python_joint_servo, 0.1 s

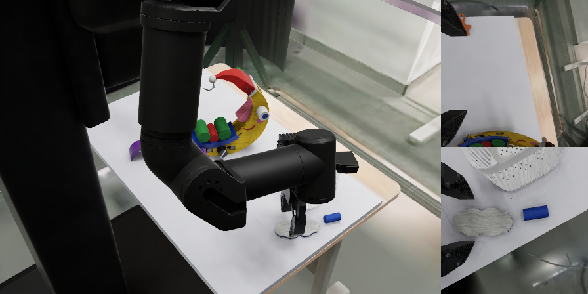R joints 14 -11 -14 -98 -82 71 -65, 227 -292 29, 1 0 -100, -48 -88 0, 68. L joints 55 63 4 -138 58 27 29, 244 267 178, 56 -15 -82, -26 -97 0, 107. Camera -320 -720 898, 45 58 -68, 79 -61 0
right.servo_j([0.243, -0.190, -0.250, -1.712, -1.434, 1.236, -1.139])
right.gripper.move(0.068)
left.servo_j([0.968, 1.094, 0.071, -2.407, 1.021, 0.474, 0.506])
left.gripper.move(0.107)

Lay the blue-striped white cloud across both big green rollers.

right.servo_j([0.246, -0.237, -0.190, -1.691, -1.457, 1.170, -1.120])
left.gripper.move(0.108)
